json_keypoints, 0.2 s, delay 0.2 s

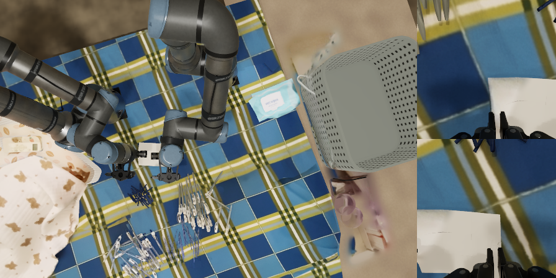R 234 -175 43, 5 17 -98, -31 -93 -18, 9. L 275 -66 41, -5 -16 -98, -27 -95 17, 8. Camera 333 95 1493, -5 2 -100, 29 96 0
{"right": {"points": [227.9, -195.0, 160.9, 238.8, -161.4, 45.3, 230.0, -188.1, 40.2]}, "left": {"points": [281.6, -46.6, 159.3, 271.2, -79.7, 43.6, 279.0, -52.8, 38.7]}}

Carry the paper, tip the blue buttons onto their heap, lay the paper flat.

{"right": {"points": [222.1, -191.7, 152.7, 231.6, -163.7, 35.9, 225.4, -182.6, 32.7]}, "left": {"points": [277.1, -43.9, 152.2, 268.5, -72.0, 35.4, 274.0, -52.9, 32.1]}}
